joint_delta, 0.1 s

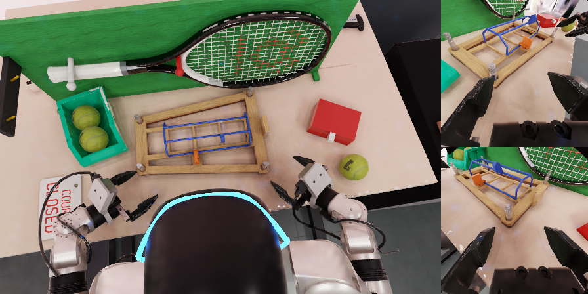R joints 34 -34 -18 -33 21 14 43, 188 -178 47, 70 55 -45, 64 -77 4, 82. L joints 22 42 19 -21 -32 15 -61, 191 164 60, 52 -78 -34, -79 -60 16, 82. Camera 59 -4 692, 31 -4 -95, -11 -99 0

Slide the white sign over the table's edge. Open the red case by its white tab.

R499483493481489528483488 L526511527487485529507500
